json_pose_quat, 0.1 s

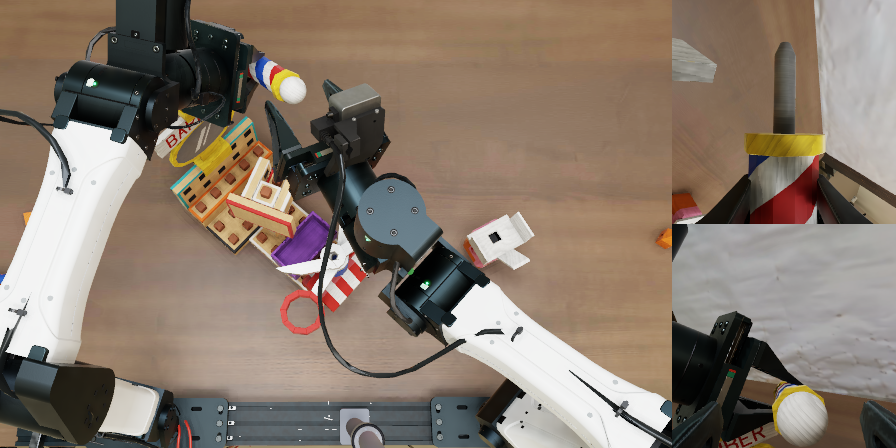R 333 28 357, 88 47 4, 46 -86 -21, 70. L 417 92 293, 56 -45 -69, 70 -19 69, 30. Camera 32 -2 896, 29 -1 -96, 0 -100 1
{"right": {"position": [0.333, 0.028, 0.357], "rotation": [0.247, -0.687, -0.093, -0.677], "gripper": 0.070}, "left": {"position": [0.417, 0.092, 0.293], "rotation": [0.373, 0.763, 0.515, 0.117], "gripper": 0.030}}

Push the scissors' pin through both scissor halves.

{"right": {"gripper": 0.071}, "left": {"position": [0.428, 0.090, 0.316], "rotation": [0.404, 0.753, 0.497, 0.149], "gripper": 0.015}}
